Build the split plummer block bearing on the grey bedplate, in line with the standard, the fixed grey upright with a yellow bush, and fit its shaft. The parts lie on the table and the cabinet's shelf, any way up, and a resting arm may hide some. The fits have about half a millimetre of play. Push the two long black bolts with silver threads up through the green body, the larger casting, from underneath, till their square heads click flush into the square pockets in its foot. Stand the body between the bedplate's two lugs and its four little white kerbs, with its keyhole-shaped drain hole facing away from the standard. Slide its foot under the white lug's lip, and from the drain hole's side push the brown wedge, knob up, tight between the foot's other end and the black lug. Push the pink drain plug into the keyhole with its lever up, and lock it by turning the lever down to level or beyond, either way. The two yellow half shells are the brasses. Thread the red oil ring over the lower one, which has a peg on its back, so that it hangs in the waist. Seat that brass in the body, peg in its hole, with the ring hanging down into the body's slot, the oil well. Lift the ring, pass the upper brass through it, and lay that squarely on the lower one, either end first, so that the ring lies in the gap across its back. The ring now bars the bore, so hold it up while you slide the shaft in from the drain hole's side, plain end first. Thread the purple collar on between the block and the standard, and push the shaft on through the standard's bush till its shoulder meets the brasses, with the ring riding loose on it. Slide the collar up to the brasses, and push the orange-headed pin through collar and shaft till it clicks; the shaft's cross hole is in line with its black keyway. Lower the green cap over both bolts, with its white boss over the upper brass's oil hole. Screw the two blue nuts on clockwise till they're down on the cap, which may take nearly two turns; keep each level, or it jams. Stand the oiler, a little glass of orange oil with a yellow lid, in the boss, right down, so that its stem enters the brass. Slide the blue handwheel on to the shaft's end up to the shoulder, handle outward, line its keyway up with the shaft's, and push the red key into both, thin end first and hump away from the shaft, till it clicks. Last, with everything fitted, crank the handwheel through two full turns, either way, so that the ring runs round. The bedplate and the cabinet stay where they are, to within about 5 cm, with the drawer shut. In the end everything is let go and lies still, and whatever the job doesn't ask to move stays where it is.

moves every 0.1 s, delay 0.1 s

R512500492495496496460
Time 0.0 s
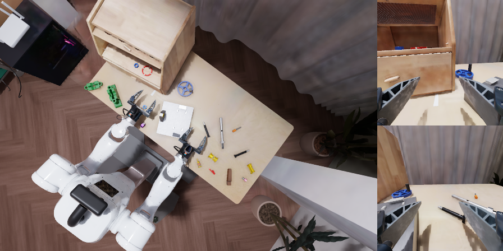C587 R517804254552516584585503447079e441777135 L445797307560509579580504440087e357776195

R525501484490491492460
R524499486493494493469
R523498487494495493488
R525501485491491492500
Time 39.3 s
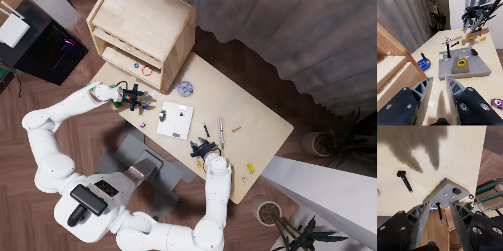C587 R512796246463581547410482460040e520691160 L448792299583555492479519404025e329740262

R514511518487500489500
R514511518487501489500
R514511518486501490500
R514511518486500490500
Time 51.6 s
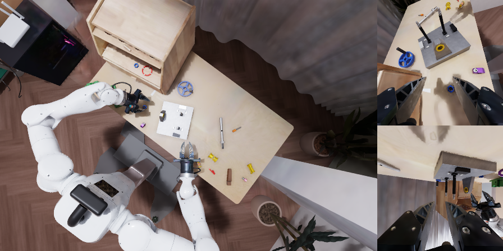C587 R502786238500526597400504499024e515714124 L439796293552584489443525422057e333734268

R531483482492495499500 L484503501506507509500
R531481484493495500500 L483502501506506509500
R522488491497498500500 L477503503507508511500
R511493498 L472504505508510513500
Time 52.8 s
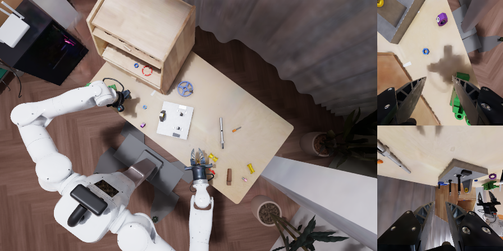C587 R513781232493536593400503491024e506712109 L407799302511599505413512452057e328725268

L469503512505506509500
L481502507503504505500
L484501506502503504500
L483501507503504504500
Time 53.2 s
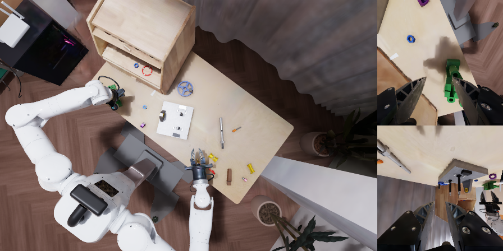C587 R513781232493536593400503491024e506712109 L397800306502599511409506459057e326722267

L483502506503503504500e495490499
L487502504502503504500
L490502503501503503500
L492501503501502502500
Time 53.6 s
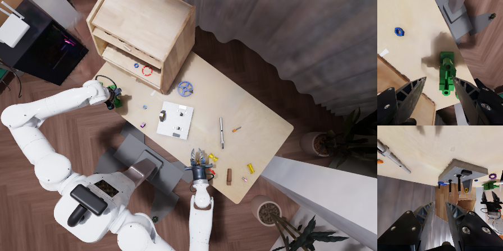C587 R513781232493536593400503491024e506712109 L392800308497599514407503463057e324719266

L492501503
L493501503501501502500
L492501503501501503500
L493501502501501502500
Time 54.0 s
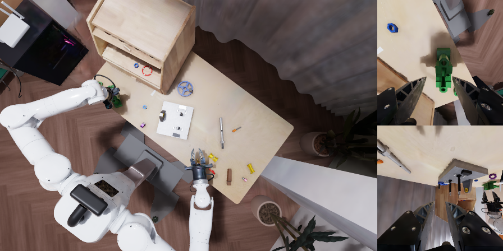C587 R513781232493536593400503491024e506712109 L388800310495599516407501464057e323718266

L495501501
L498501500
hold
hold
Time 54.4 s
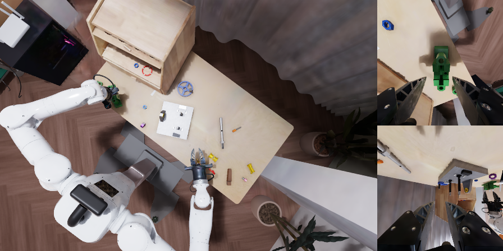C587 R513781232493536593400503491024e506712109 L387800310494598516407500464057e323719266

hold
L499511500
L499519501
L498520500499501501500
L499516501
L500513501
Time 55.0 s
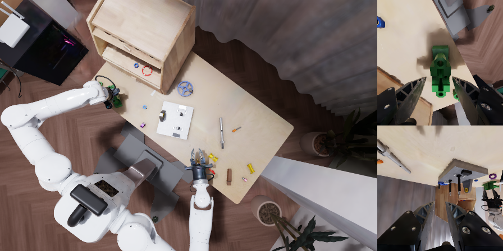C587 R513781232493536593400503491024e506712109 L387808311494598516406500465057e324720266

L500510501
L500509500
L500505500
L500505500
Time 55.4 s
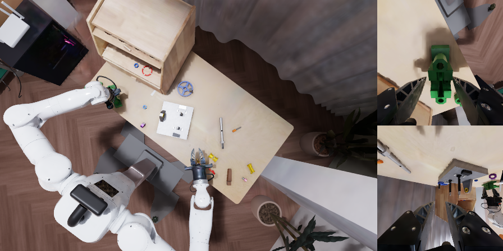C587 R513781232493536593400503491024e506712109 L387811311494598516406500465057e325722266

L500506501
L500508500
L500507501
L500504500
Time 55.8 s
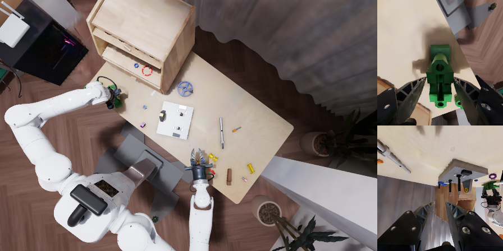C587 R513781232493536593400503491024e506712109 L386813312494598516406500465057e325722266

hold
hold
hold
L501501500499500500460
L501500500499500500460
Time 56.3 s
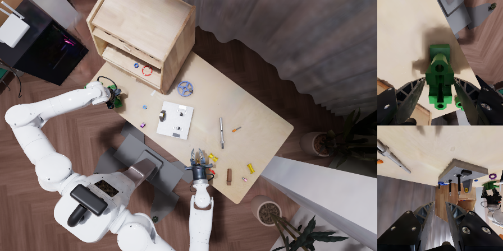C587 R513781232493536593400503491024e506712109 L386813312494599516406500466044e325722267

L500500500500500500460
L500500500500500500460
L500500500500500500460
hold
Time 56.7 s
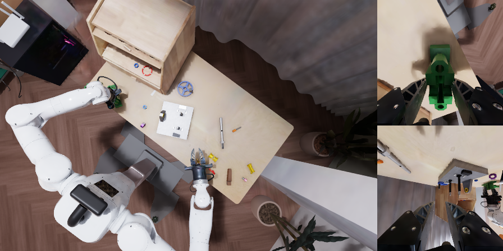C587 R513781232493536593400503491024e506712109 L387813312494599516406499466044e325722266

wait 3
L500488500
L500477499
L503471486501504499490
L505472470501508499490
L508481471500507499490
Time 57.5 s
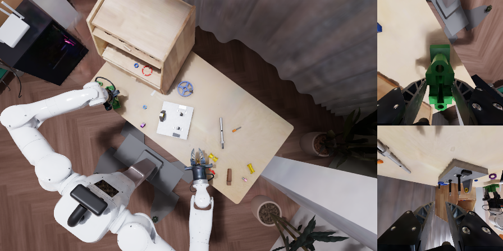C587 R513781232493536593400503491024e506712109 L387804305494599516404499471044e322719265

L509488481500505499490
L507491488501504500490
L506492491501503500490
L505493493501502499490
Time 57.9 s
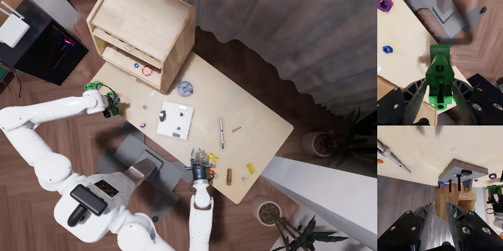C587 R513781232493536593400503491024e506712109 L390801297495599515403499477044e320716264

L503494495501502499490
L503495496
L504495496500502500490
L504495496
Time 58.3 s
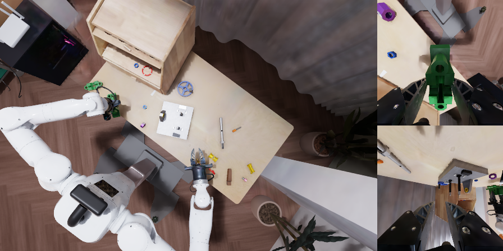C587 R513781232493536593400503491024e506712109 L390799295496599516402499479044e320716263

L505495495501502499490
L503497497
L501498501
L500499502
